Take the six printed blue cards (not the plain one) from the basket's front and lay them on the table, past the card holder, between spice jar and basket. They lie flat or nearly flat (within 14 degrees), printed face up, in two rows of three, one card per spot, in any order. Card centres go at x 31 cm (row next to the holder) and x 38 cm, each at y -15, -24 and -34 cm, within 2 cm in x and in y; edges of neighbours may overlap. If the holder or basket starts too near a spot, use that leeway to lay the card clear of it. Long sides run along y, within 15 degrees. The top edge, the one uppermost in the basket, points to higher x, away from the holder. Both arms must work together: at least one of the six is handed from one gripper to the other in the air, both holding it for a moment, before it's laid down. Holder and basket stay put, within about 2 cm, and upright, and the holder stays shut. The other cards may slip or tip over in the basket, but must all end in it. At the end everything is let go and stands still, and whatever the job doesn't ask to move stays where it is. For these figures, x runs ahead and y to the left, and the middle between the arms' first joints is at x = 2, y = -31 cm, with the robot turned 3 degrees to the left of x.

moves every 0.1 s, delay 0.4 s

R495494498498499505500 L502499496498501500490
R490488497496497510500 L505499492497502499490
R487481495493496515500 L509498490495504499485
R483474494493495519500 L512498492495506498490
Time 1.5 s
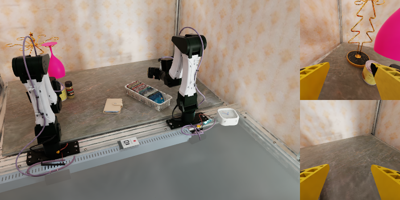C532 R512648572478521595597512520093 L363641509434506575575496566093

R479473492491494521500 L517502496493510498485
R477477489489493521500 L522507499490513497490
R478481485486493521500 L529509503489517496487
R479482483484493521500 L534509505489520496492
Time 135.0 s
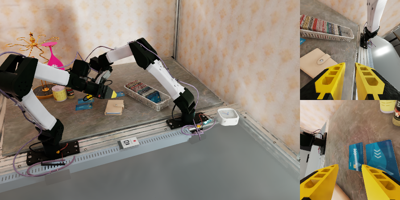C532 R421661517448562441482559578052 L459640492584546527547462420022

R529458526509528507500
R531458526509527508500
R522463524509521508500
R524465523509520508505
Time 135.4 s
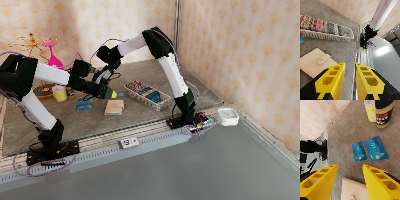C532 R428648518436564459499553585056 L459640492584546527547462420022

R527468522509521508505
R528472519508519506500
R531469519508520507500
R532467521509520508500
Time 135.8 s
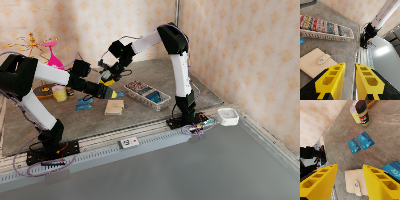C532 R439643521428566477518549585057 L459640492584546527547462420022

R533473519508519506500
R535474519509519506500
R537476519509520506500
R537479518508519505500
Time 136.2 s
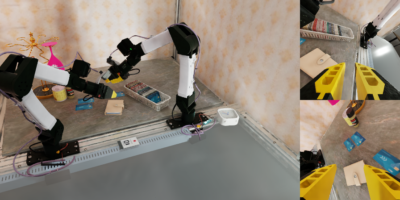C532 R449640523426566491532547582061 L459640492584546527547462420022

R539479518508519505506
R540482517508519504506
R541487514507518502500
R544490513506519501500 L504498505500498500500
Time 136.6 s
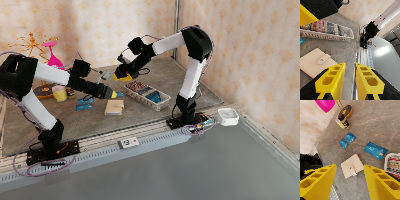C532 R461638525425566506545544578061 L459640492584546527547462420022

R547493512505520500500 L509497511500497500500
R546497510504519500500 L512495515501496500500
R547499508504519499500 L517492528503493499500
R548500508504519499500 L521486539505490498500
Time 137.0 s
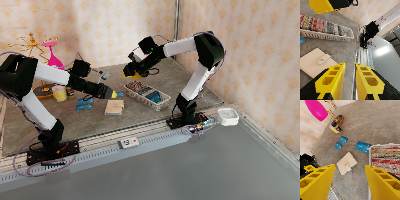C532 R473635528426563521556542571066 L459640492585546527547462420022

R541500508504517499500 L520482540507490498500
R539500507504516499500 L524482544507488498500
R536501506503515499500 L527484546506487498500
R529501505503512499500 L523487541505489498500
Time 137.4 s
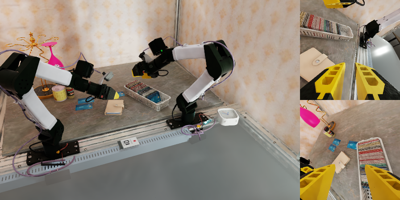C532 R486635530431563535567540562066 L463642493584547526547459422022

R519498504490520508511 L523489543505488497500
R510497503478529518511 L525488545505487497500
R508496503480527517506 L522489539505488497500
R507495504475532521507 L524490541505488497500
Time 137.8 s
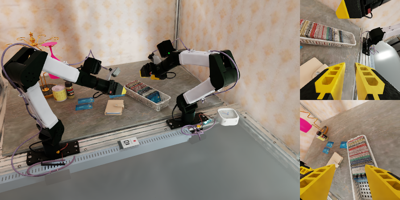C532 R496637531437563546576539552066 L470640501582547532552461424022

R507495504470536525507 L525490544505487497500
R507495503476531521500 L523490541505489498500
R507495503473534524507 L522492540505488498505
R506495503469538527507 L522494539505488497505
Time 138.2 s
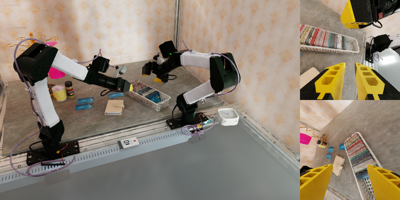C532 R498638531439564547579555528078 L477640508580547537557460428022

R504501503473530519500 L525502536505490498500
R502507502480519510500 L525510531504492498500
R502512502487510502500 L521513524504494499500
R502514502491506499500 L519511522504495498500
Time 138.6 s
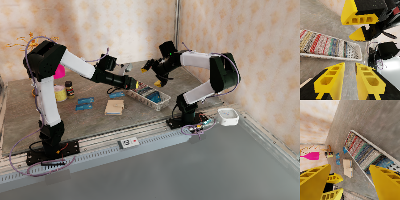C532 R499638532440565547568572487088 L483641516577547543561461432025

R503508502495504499500 L514502520505495497500
R503507502496503498500 L512499519506495497500
R503508502497502498500 L511497518506495497500
R503507502498501498500 L511497518505495497500
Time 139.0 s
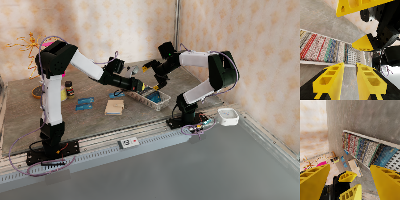C532 R499641532442569543555573459090 L490647519576549544564461434026

R503505503498501498500 L510499517505496497500
R502505502498501498500 L509499517505496497500
R502504502499501498500 L509499516505496497500
R502502502499501499500 L509500516504496497500
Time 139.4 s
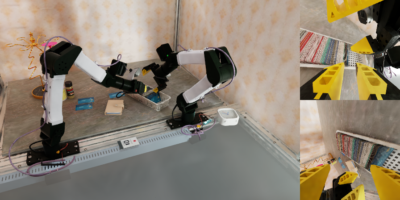C532 R499646532445574539557568453090 L492649520575548545564461434026

R502499503 L507500514504496498500
R502497503 L505501513503497499500
R501495503 L503500512503497499500
R501495503 L503500512503497499500
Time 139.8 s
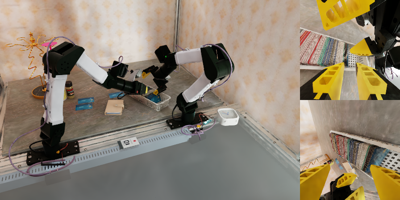C532 R499650532447577535559563450090 L493651521576548545564461434026

R501495503 L503500513503496499500
R501494503 L503500513503496499500
R501494503 L503500513503496499500
R502494503 L503500513503496499500
R502494503 L503500513503496499500
R501494503 L503500513503497499500
R501494503 L503500512503497499500
R501494503 L503500513503497499500
R501494503 L503500513503496499500
R501494503 L503500513503496499500
R501494503 L503500513503496499500
R501494503 L503500513503496499500
R501494503 L503500513503496499500
R501494503 L503498512503497499500
R501494503 L503495509503498499500
R501495502 L502494506503499499500
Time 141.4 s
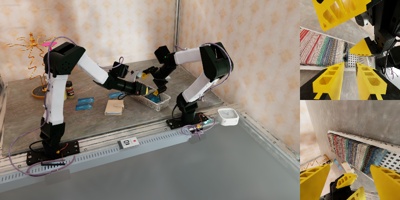C532 R499651532448578534560562449090 L494652521576548544564461434026

R500496502 L501495504
R500497501 L501497503
R500497501 L501497503
R500497501 L501497503
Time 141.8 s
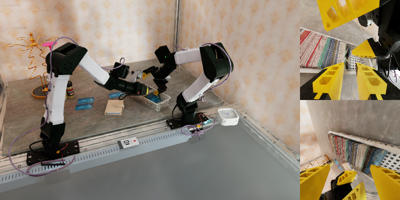C532 R499650532448578535559562449090 L494653523575548547565461435026

R500497501 L501497502
R500497501 L501497503
R500497501 L501497503
R500497501 L501497502
R500498501 L501497503
L501497503
L501497502
R500508499497500498500 L501497502
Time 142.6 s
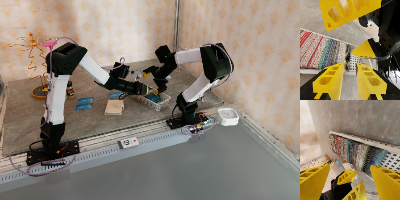C532 R499650532448577536559563449090 L494653523574547547566462435026

R500518498493500495500 L501497502
R501525497490500493500 L501497502
R501528496489500493500 L501497502
R501520497492500495500 L501497502
R501515497494500496500 L501498502
R501514497495500496500 L501498502
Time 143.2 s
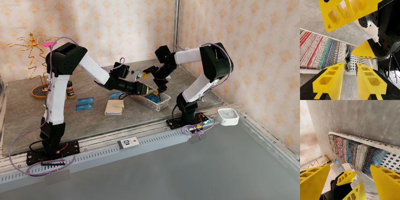C532 R500651532449579534560561448090 L494653523574547547566462435026

R501515497494500496500
R501514497495500496500
R501513497495500496500
R501513497495500497500
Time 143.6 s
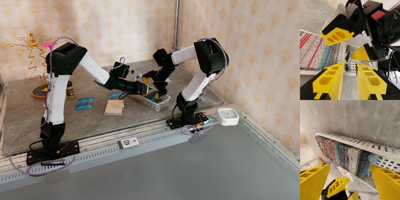C532 R500657531453584527563553443090 L494652523575547548565462435026

R501513497495500497500
R500509498496500497500
R500506499498500498500
R500504499
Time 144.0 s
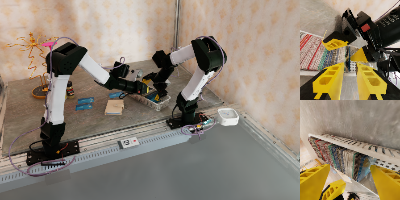C532 R501660531456586524564549441090 L494652523575546548565462435026

R500503499
R500503499
R500503499
R500503499
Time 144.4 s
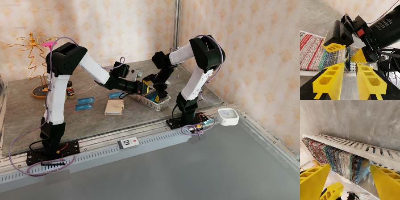C532 R501662530457588522565547440090 L494652524575546548565462435026

R500503499
R500503499
R500503500
R500503500
R500502500
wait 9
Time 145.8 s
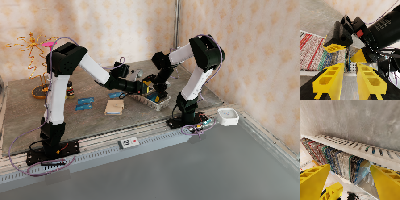C532 R501663530458588521565546439090 L494652524575546548565462435026

hold
R499498501501500501491 L501504498
R499497500501500501491 L502507497499501501500
R498492501503500503492 L502509497498501501492
R497487503505500504500 L502508496499501501492
R497484504506499505500 L503506496499501501494
R496483505507499505500 L503504496
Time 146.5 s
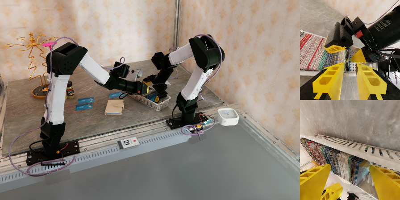C532 R501663530458588521565545439084 L494652524575547548566462435026

R496484504507499505494 L503503496
R496484504507500505494 L502502497
R496483505507499505492 L502501497
R496483505507499505495 L502501498
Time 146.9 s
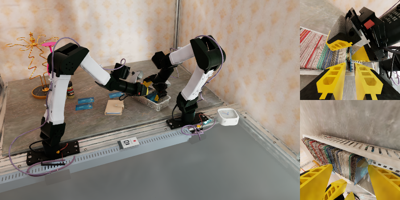C532 R501661530457588523564547440079 L494655523574548547566462435019

R496484505507499505493 L502500498
R496482506508500506495 L502500498
R496487506506500505495 L502499498
R496492505504499503500 L501497498
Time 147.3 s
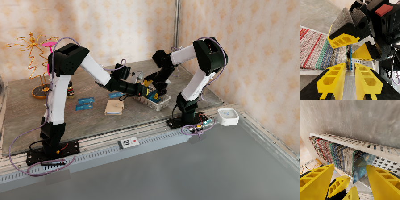C532 R501659530456586525564550441070 L495655523574548547566462435018

R497495505503499502500 L501497498500500500482
R497495505503499503500 L501498498500500500482
R496495505503500503500 L502497498500501500495
R496495505503500503500 L500498499
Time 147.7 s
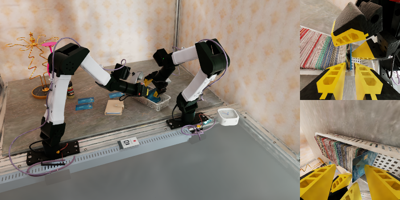C532 R501657530454584528563553443064 L495655523574549547566462435018

R496495505503500503500
R496495505503499503500
R496495505503499503494
R497495505503499502494
